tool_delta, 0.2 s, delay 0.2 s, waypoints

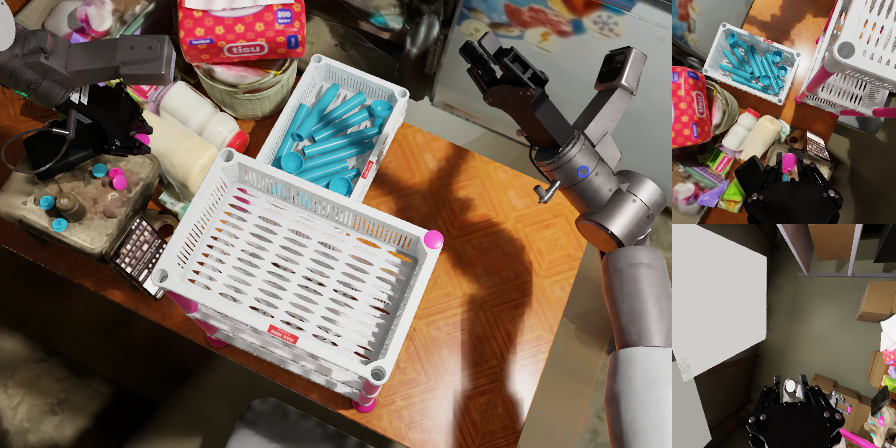R 153 578 404, -69 -49 54, -33 87 37, 29. L -243 720 372, 38 93 1, -1 2 -100, 19. Camera 1018, 0 94 34, 100 0 0

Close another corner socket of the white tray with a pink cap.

R500499501500500500501 L592518468500499501481
